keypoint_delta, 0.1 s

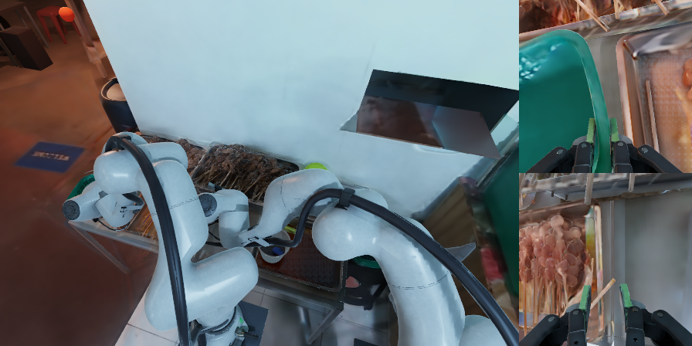R -217 922 574, -18 88 44, 92 31 -24, 37. L -623 987 694, 0 77 64, 93 24 -29, 19. Camera 1055, 0 75 66, 100 0 0

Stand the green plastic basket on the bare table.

R494500505497496508505500505 L502510494485495506519504494
